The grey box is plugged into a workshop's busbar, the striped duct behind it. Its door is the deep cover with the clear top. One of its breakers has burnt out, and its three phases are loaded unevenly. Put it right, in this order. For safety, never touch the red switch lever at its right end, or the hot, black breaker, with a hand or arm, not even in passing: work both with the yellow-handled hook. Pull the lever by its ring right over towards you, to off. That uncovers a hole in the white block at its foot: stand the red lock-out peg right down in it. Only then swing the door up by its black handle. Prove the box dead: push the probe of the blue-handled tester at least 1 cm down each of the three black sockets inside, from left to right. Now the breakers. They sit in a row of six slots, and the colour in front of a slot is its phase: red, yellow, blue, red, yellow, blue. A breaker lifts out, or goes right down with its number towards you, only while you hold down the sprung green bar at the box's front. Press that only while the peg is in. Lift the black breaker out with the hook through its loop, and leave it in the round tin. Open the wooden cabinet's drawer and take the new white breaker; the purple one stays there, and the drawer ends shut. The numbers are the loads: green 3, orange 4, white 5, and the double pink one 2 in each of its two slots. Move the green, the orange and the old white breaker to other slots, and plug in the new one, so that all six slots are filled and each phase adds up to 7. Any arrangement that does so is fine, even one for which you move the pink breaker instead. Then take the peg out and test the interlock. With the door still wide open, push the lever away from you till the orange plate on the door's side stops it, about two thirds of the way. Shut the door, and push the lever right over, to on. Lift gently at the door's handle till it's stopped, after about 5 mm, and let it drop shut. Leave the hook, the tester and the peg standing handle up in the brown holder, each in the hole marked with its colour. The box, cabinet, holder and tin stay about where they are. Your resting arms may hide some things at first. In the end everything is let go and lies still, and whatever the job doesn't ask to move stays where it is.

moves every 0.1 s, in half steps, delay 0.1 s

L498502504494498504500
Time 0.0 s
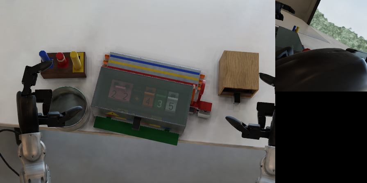C573 R557718312420490559556452568095e557718233 L463716317587487547452456576097e457720239

L497504510491498509500
L495510518479496517500
L494512526471494522500
L492512531468494526500
L490514533466492528500
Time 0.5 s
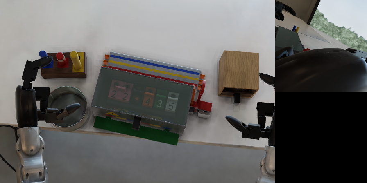C573 R557718312420490559556452568095e557718233 L462718320587502550454462580097e455719240

L490516531464492528490
L488518531464490528490
L488518531464490528481
L488518531464490528485
L486520529464490528478
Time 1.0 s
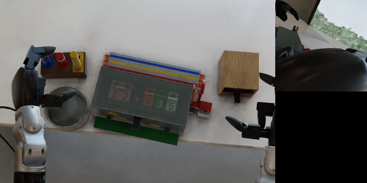C573 R557718312420490559556452568095e557718233 L461721327580533550457475587084e450715248

L484520529464490528483
L480524527462490529478
L480524527462488531484
L480524527464488530478
L480522525466488528484
